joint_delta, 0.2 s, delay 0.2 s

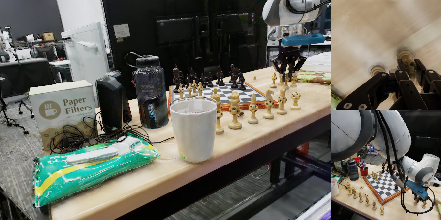R joints -14 9 -20 -126 5 135 -3, 451 -305 46, -1 0 -100, 57 82 0, 21. Camera -72 584 266, 83 -46 -33, -51 -85 -9

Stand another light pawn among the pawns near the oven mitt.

R500500499500500500500514
